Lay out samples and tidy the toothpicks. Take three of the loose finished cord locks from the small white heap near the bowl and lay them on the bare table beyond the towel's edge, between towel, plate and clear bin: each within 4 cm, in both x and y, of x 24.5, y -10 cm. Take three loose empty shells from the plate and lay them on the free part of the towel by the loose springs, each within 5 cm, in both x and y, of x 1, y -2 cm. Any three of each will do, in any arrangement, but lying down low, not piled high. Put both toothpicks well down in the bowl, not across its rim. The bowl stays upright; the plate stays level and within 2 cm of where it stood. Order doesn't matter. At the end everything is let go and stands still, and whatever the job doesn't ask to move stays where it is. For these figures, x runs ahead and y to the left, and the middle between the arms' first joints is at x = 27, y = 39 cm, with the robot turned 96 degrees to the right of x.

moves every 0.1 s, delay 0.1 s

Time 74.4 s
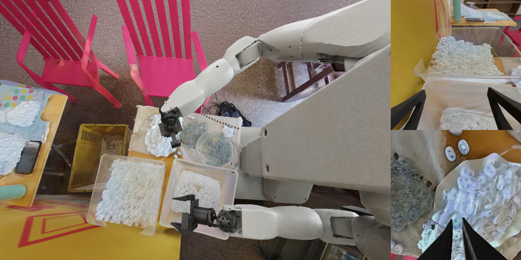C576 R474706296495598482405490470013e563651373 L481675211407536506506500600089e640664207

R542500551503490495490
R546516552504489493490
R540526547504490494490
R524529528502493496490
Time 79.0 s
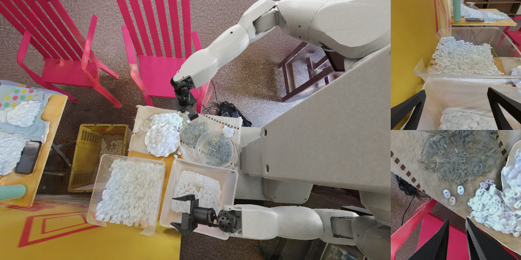C576 R493698325508599486412500452024e575634398 L481675211407536506506500600089e640664207

done
